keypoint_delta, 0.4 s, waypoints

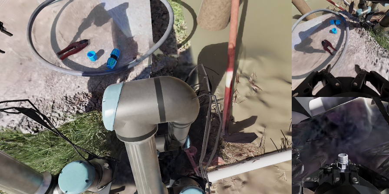R -79 1021 156, -1 99 -13, -100 0 8, 39. L -698 472 519, 34 94 8, -17 14 -97, 88. Camera 1033, -10 90 41, 99 11 0

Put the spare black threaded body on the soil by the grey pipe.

R501500501511500500486500502
